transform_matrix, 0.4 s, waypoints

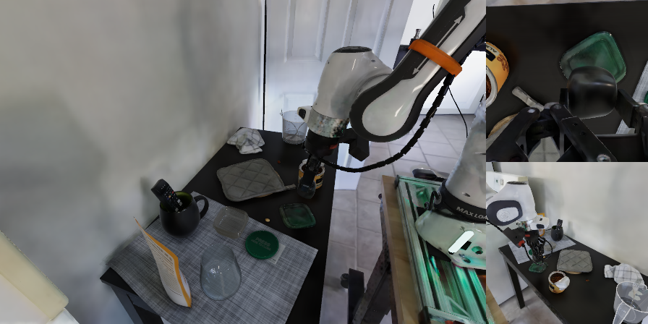R 358 27 116, 13 0 -99, 3 100 1, 48. Camera 309 569 530, 34 -76 -55, -92 -39 -3
matrix: -0.990 0.027 0.135 0.358 0.027 1.000 0.002 0.027 -0.135 0.006 -0.991 0.116; gripper: 0.048

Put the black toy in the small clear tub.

matrix: -0.991 -0.013 0.130 0.480 -0.007 0.999 0.049 0.121 -0.130 0.048 -0.990 0.125; gripper: 0.009
